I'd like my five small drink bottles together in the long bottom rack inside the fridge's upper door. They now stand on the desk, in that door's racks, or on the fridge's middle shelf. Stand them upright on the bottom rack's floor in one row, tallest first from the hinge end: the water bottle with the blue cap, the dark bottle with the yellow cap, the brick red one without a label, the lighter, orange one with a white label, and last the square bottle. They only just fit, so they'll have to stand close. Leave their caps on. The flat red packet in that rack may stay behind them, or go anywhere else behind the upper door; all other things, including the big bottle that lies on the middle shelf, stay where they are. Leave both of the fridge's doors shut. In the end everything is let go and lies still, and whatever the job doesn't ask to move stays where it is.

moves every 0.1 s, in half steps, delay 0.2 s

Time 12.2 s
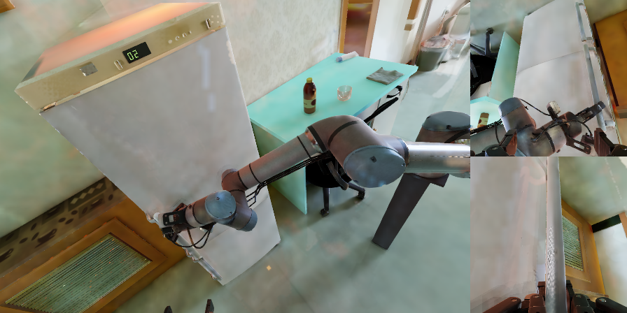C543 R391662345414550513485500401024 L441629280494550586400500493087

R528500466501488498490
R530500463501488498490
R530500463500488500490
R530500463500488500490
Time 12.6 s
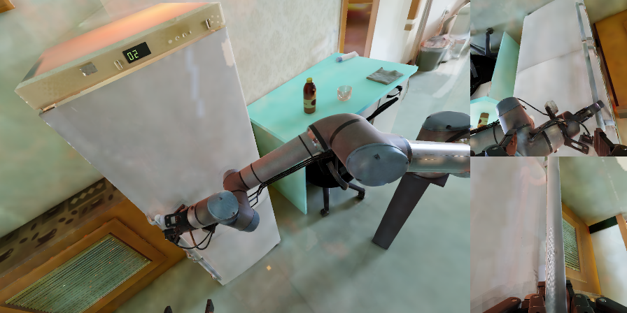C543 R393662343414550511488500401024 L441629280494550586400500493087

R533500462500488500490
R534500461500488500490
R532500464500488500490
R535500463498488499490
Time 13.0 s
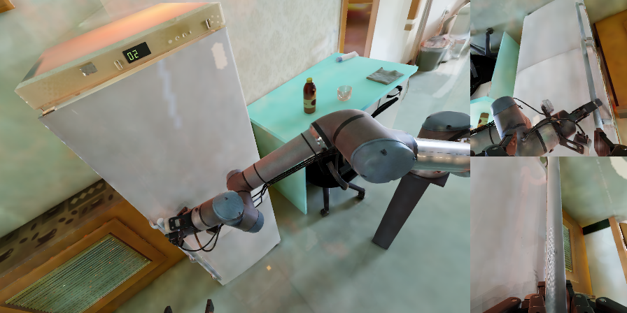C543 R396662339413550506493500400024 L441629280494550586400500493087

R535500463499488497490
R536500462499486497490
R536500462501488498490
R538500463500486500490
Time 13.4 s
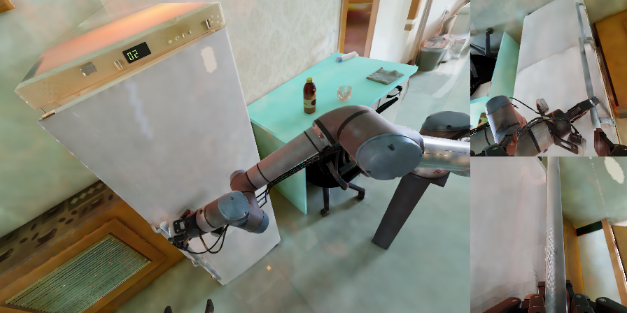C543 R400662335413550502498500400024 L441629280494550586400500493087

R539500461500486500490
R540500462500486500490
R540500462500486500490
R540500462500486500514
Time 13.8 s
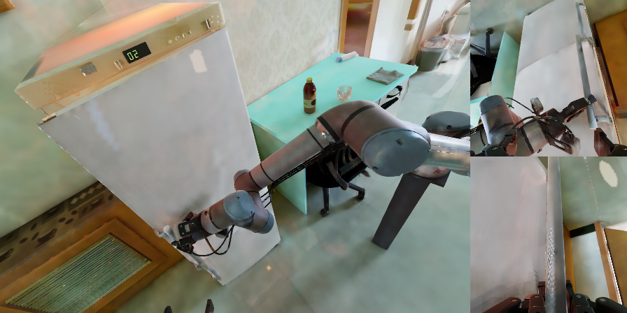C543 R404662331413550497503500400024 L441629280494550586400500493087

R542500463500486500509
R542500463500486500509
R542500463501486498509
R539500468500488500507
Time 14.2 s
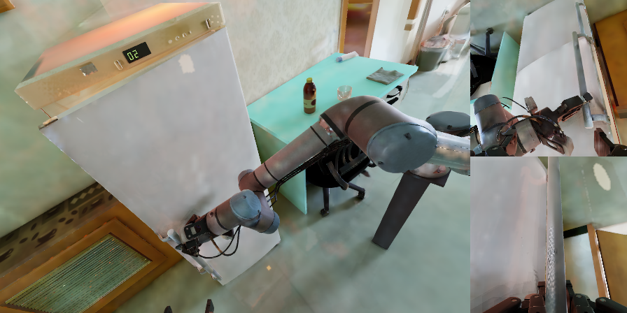C543 R409662327414550493509500400026 L441629280494550586400500493087

R537490474500490500500
R538492473500490500500
R541492472500488500500
R542492471500488500500
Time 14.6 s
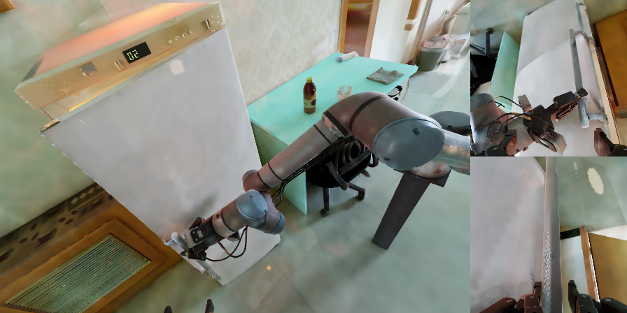C543 R413663324414550489513500401033 L441629280494550586400500493087

R544492472500488500500
R541492472500488500500
R543492473499488502500
R543492473499488502500
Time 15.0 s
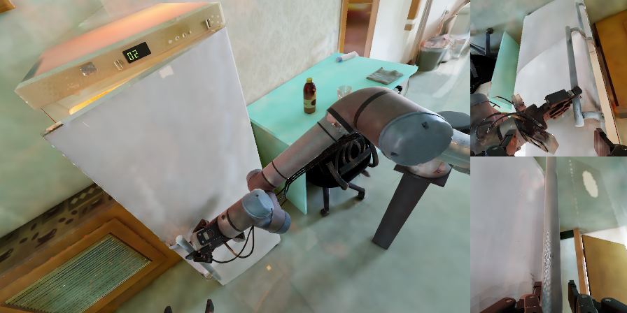C543 R418662320415551484518500402033 L441629280494550586400500493087

R545492473499488502500
R545492473500488500500
R547492474500486500500
R547492474500486500500
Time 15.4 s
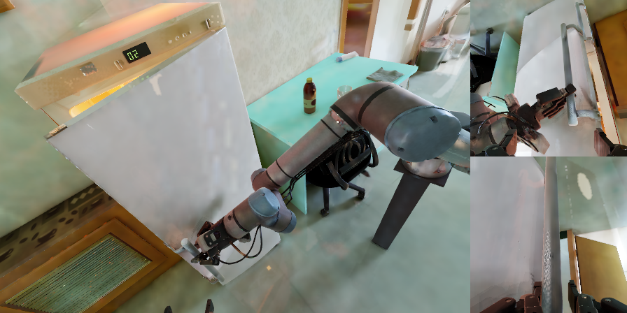C543 R422662317416550480523500403033 L441629280494550586400500493087

R543492476500488500500
R543492476499488502500
R545492477499490502500
R546492478499490502500
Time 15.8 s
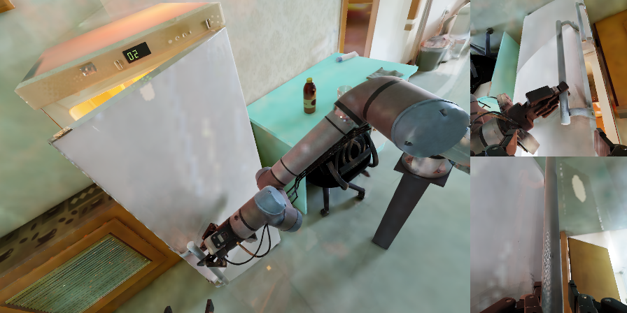C543 R428662314417551476528500404033 L441629280494550586400500493087

R547492477500488500500
R549492478502488501500
R549492478502488501500
R545492480502490501500
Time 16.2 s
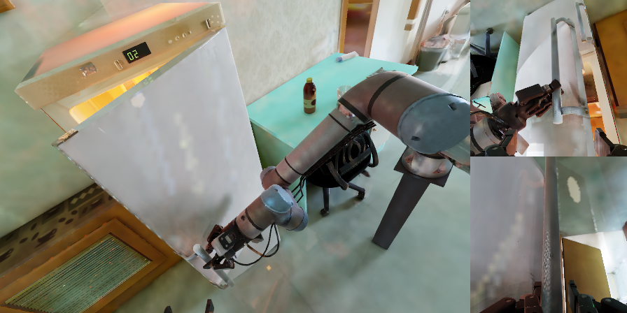C543 R434662312419551472533500406033 L441629280494550586400500493087

R545492480499490502500
R547492481499490502500
R547492481499490502500
R549492482500488500500
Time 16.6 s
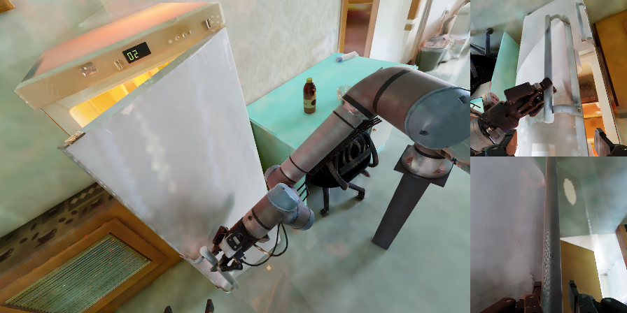C543 R438662310420551469536500407033 L441629280494550586400500493087

R549492482500488500500
R550492483500488500500
R547492484500490500500
R547492484499490502500
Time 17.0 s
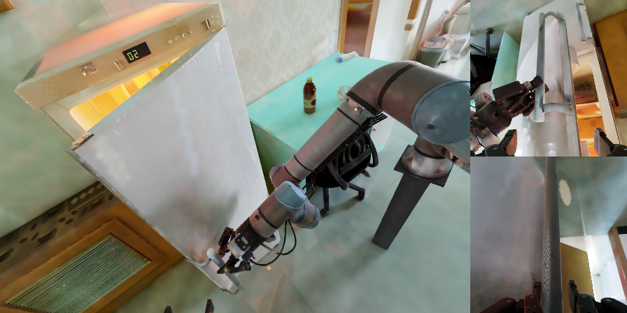C543 R444662308421551465541500409033 L441629280494550586400500493087

R548494487499490502500
R548494487499490502500
R551494486500490500500
R551494486500490500500
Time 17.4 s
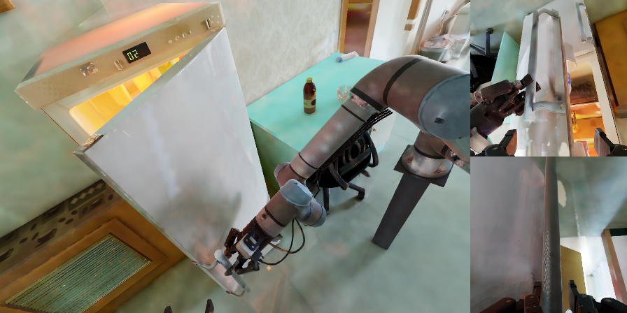C543 R449662306423550461544500410033 L441629280494550586400500493087

R552494487500488500500
R547494488500490500500
R548494490500490500500
R548494490500490500500
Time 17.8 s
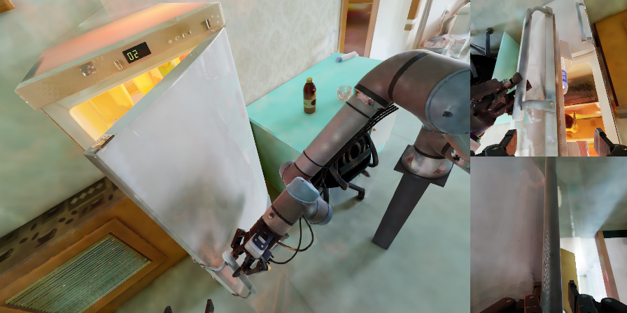C543 R456662304425551458549500413033 L441629280494550586400500493087

R550494491500488500500
R552494492501488503500
R552494492501488503500
R552494492499488502500
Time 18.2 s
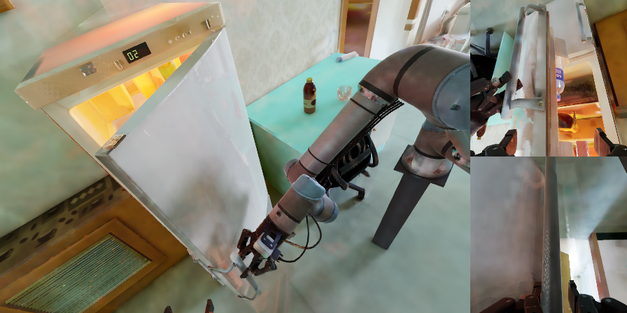C543 R460662303426551455552499415033 L441629280494550586400500493087

R549494492500490500500
R548494494500490500500
R549494495500490500500
R551494496500490500500
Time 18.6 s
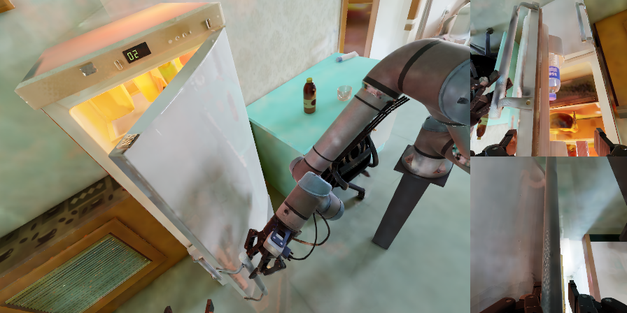C543 R466662303428550452556500417033 L441629280494550586400500493087

R551494496499488502500
R551494496499488502500
R553494497499488502500
R548494497500490500500
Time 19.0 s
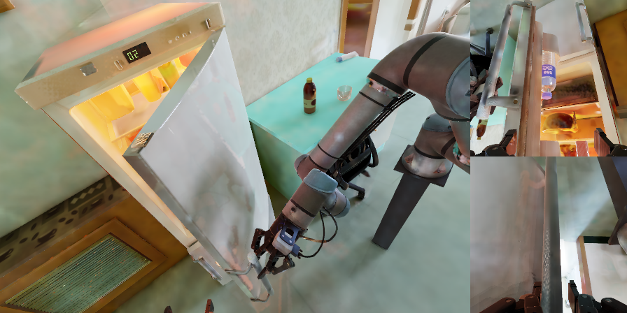C543 R473662302431550448560500420033 L441629280494550586400500493087

R550494498500490500500
R549494500500490500500
R550494501500490500500
R550494501500490500500
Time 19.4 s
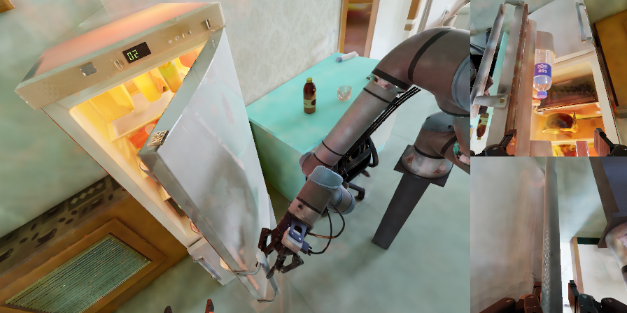C543 R478662302433551445563500423033 L441629280494550586400500493087

R552494502499490502500
R552494502499488502500
R549494502499490502500
R549494502500490500500
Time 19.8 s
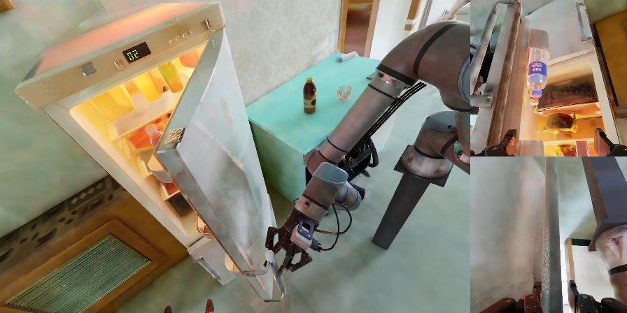C543 R483662302436551443566499425033 L441629280494550586400500493087

R548494504500490500500
R550494505502490501500
R550494505502488501500
R552496506500488500500
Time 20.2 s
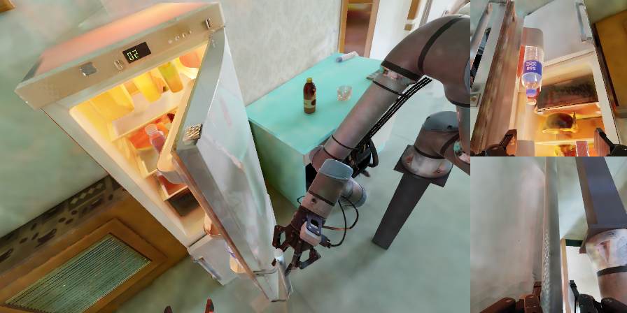C543 R490661302438550439570499428033 L441629280494550586400500493087

R552496506499488502500
R549496507499490502500
R548496508499490502500
R548496508500490500500
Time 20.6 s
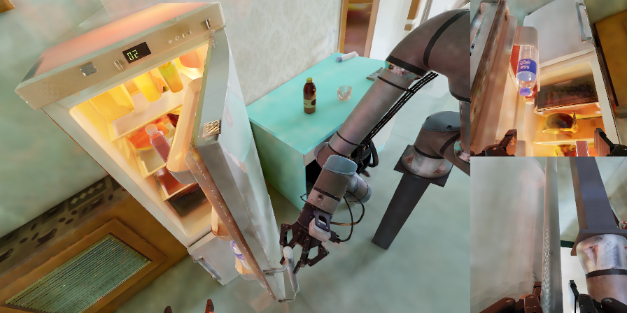C543 R496661303441550437573500432033 L441629280494550586400500493087

R549496510500490500500
R551496511500490500500
R551496511500490500500
R550498512500490500500
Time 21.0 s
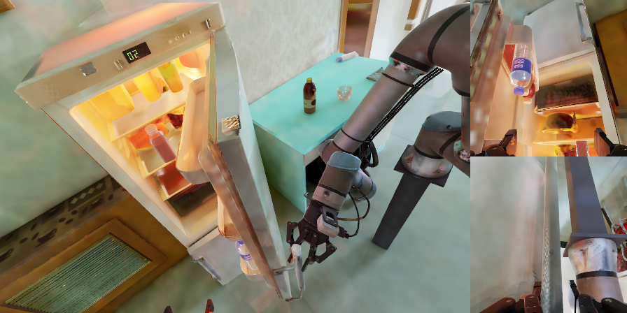C543 R501661304444550434576500435033 L441629280494550586400500493087

R546498510500490500500
R547498513500490500500
R547498513500490500500
R549498514500490500500
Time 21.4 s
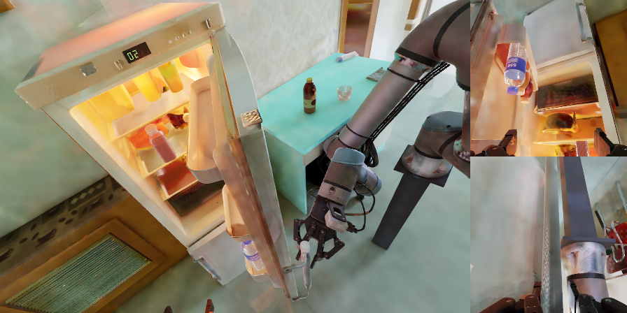C543 R506661305446550432578500438033 L441629280494550586400500493087

R549498517500490500500
R549498517500490500500
R549498517500490500500
R546498515500490500500
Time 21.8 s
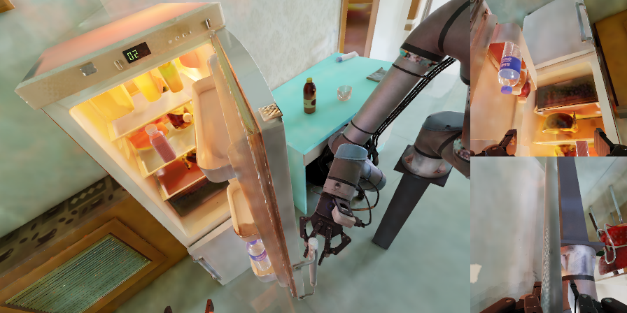C543 R512661307450550429581500442033 L441629280494550586400500493087

R545498516500490500500
R546498517500490500500
R548498518500490500500
R548498518500488500500
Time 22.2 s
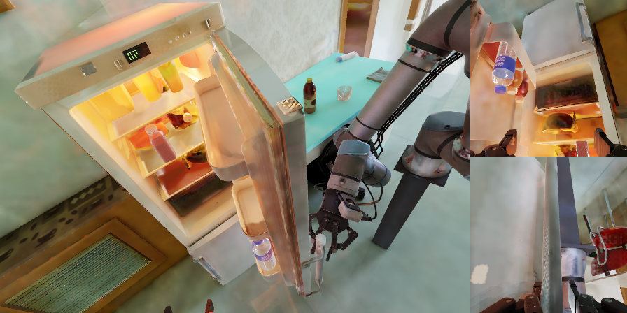C543 R518661309453550427584500445033 L441629280494550586400500493087

R547498520500488500500
R547498520500488500500
R545498519500490500500
R544498521500490500500
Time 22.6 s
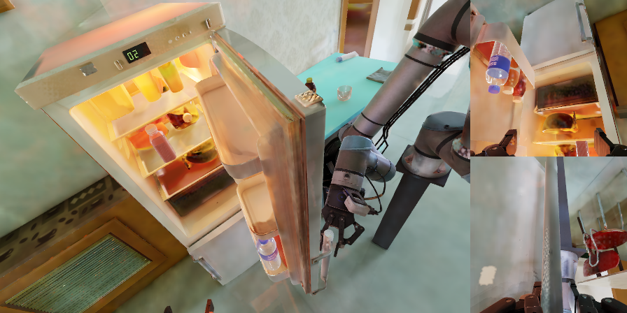C543 R523661311457550425586500450033 L441629280494550586400500493087

R544498521500490500500
R546498522500490500500
R545498523500490500500
R546498524500490500500
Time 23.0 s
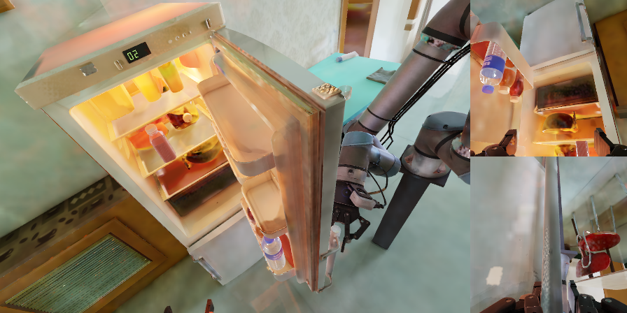C543 R528661313460550423588500453033 L441629280494550586400500493087

R546498524500490500500
R543500522500490500500
R543500522500490500500
R542500524500490500500
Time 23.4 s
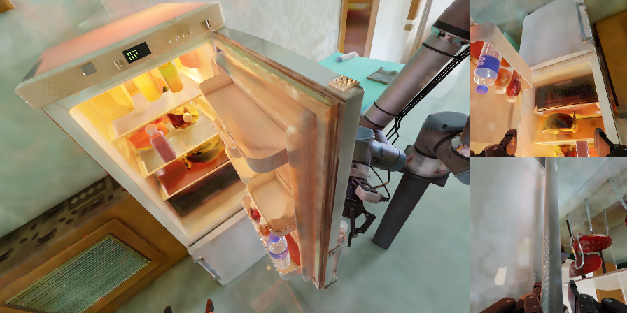C543 R533661316463550422590500457033 L441629280494550586400500493087

R543500525500490500500
R545500526500490500500
R544500528500490500500
R544500528500490500500
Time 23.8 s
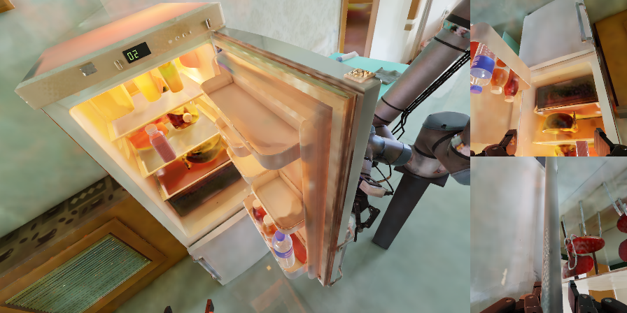C543 R538661319467550420592500461033 L441629280494550586400500493087

R541500526500490500500
R541500526500490500500
R541500526500490500500
R541500528500490500500
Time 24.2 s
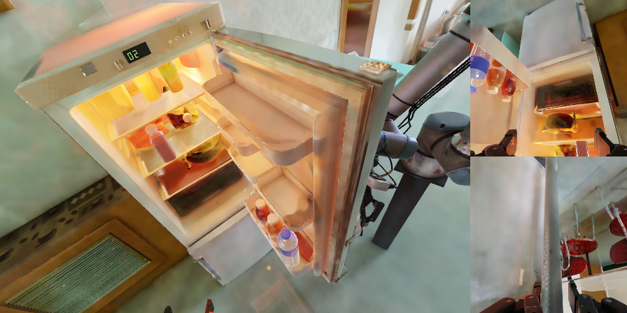C543 R543661322470550419594500465033 L441629280494550586400500493087

R535500524500492500500
R533500523500492500500
R531500522500492500500
R528500519500492500500
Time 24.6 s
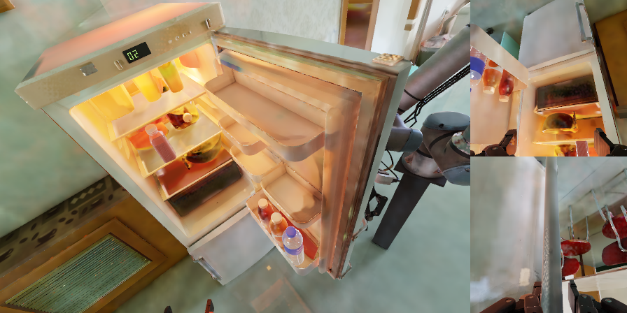C543 R547661325473550418595500469033 L441629280494550586400500493087

R526500518500494500500
R526472537
R528446558
R529422578
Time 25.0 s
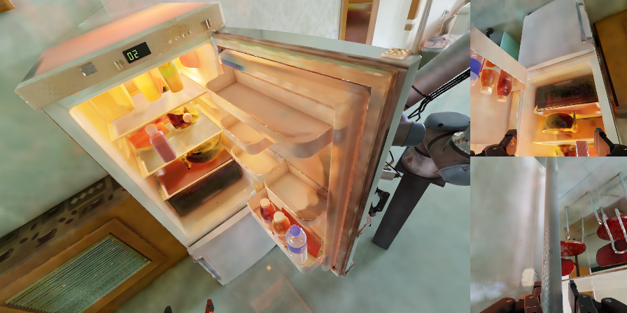C543 R551660328476550417596500472033 L441629280494550586400500493087

R530404591
R528412580500498500540
R526424569500498500540
R520446545500500500540
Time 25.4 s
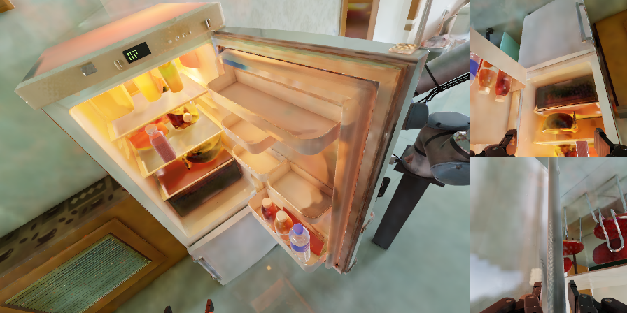C543 R553651337476550417596500472033 L441629280494550586400500493087

R514466526500500500540
R510482514500500500540
R505492506502500501526
R502496504502500501514
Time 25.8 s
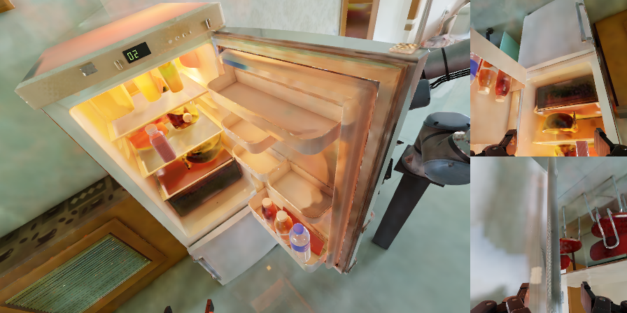C543 R555645342477550416596499473068 L441629280494550586400500493087

R502498501502500501515
R502500501500500500505
hold
hold
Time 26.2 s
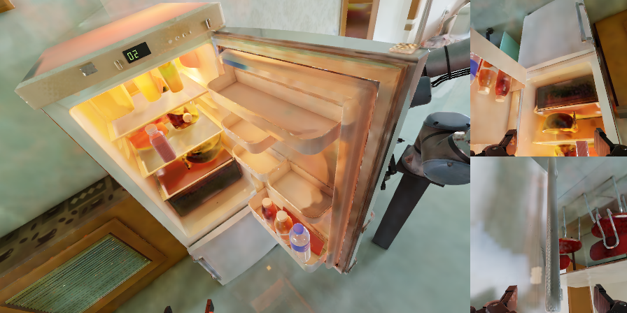C543 R556644343476550417596500473087 L441629280494550586400500493087

hold
hold
L502502504500502500500
L502506518500508500500
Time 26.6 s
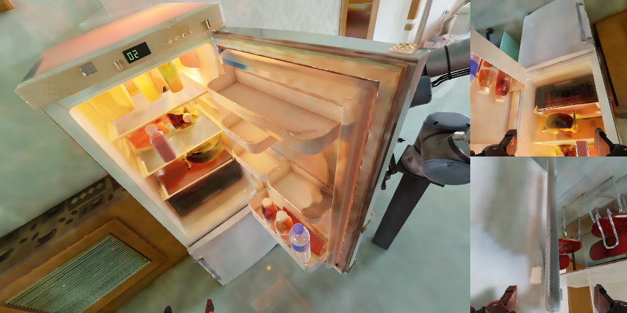C543 R556644343476550417596500473087 L441629280494550586400500493087

L506512541500518500500
L512520567501530498500
L525530595501542498500
L541540620500554500500
L564548641500564500500
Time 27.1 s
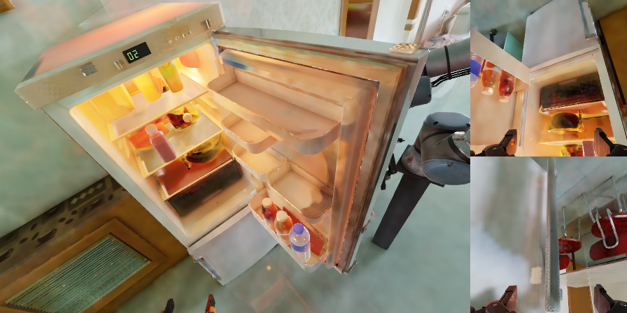C543 R556644343476550417596500473087 L441630285499550587400499499087

L591558654500572500500
L618568661498576499500
L649576658498580499500
L673580648498582499500
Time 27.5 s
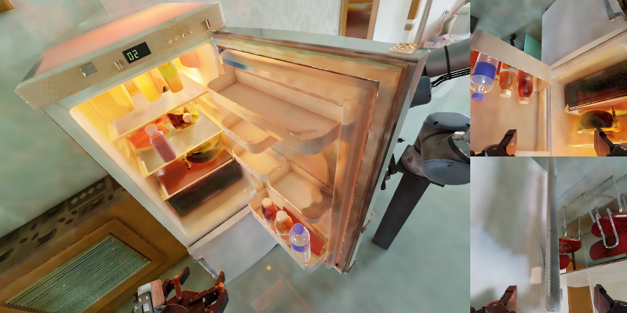C543 R556644343476550417596500473087 L448635301521550584403499524087

L693584628500582500500
L704582606500580500500
L706580581500574500500
L699574557500568500500
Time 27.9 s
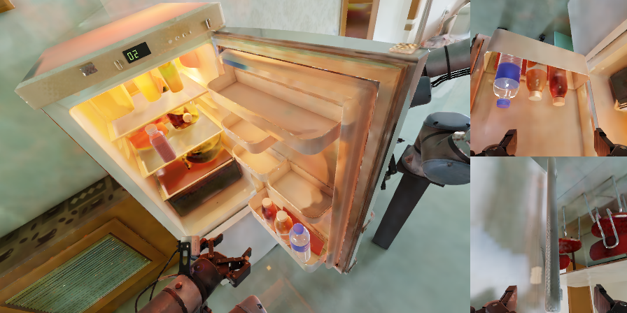C543 R556645343476550417596500473087 L470645321551550570419500559087

L679566536500558500500
L650554518500548500500
L611540508500536500500
L571526503500522500500
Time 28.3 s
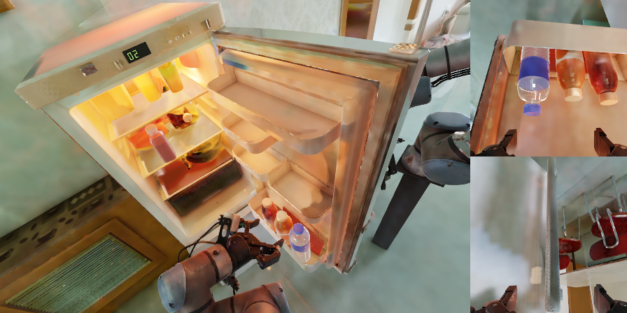C543 R556645343476550417596500473087 L493654328568550554438500579087

L542516499500512500500
L522510500500506500500
L510506500
L506504499
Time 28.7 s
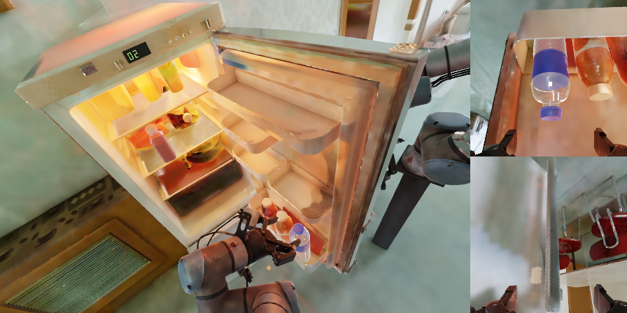C543 R556645343476550417596500473087 L501656328573550547446500584087

hold
hold
hold
hold
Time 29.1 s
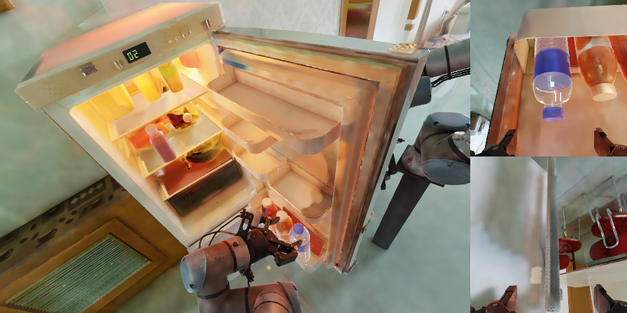C543 R556645343476550417596500473087 L502657328573550547446500584087

hold
L505508506500500500467
L513516509500500500467
L520524514500500500467
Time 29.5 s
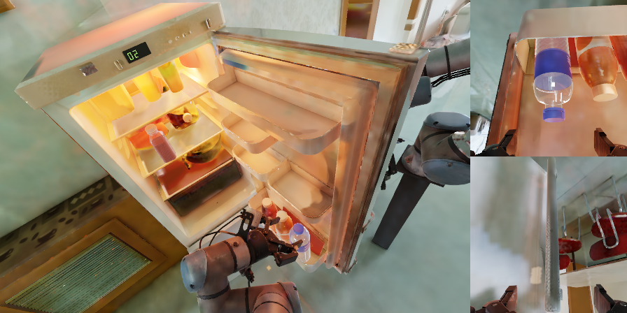C543 R556645343476550417596500473087 L502657328573550547446500584087

L521526515
L523528516500500500481
L525530517500500500495
L526532518
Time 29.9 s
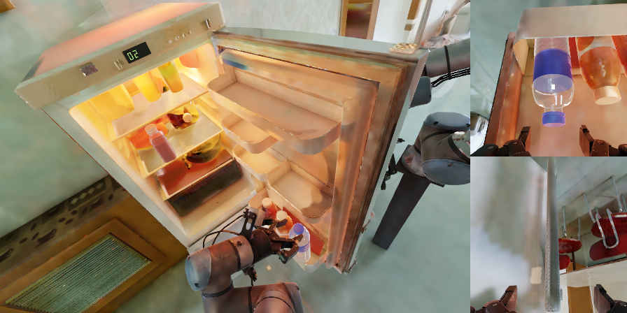C543 R556645343476550417596500473087 L504660330573550547446500584057

L524530514
L521526512
L518520510
L512514508
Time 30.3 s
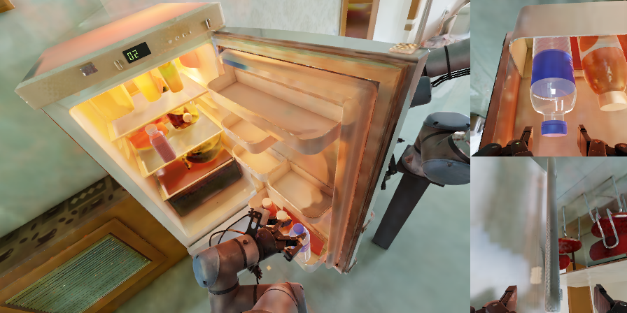C543 R556645343476550417596500473087 L507664332573550547446500584054

L508510506
L505506503500500500460
L503502502500500500460
L502502501500500500460
